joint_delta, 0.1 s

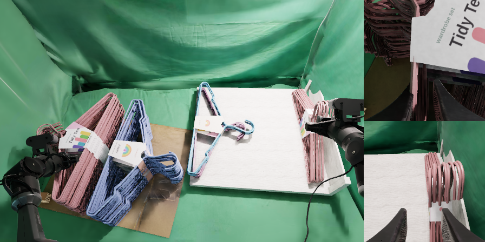R joints -15 80 -69 13 32 -19, 403 -376 278, 78 -8 -62, -10 -99 0, 32. L joints 33 78 -64 -15 46 31, 315 465 205, 59 13 -80, 20 -98 -1, 15. Camera 2 3 910, 54 8 -84, 3 -100 -8

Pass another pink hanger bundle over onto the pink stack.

R444543466627505349499 L501496503492491499485
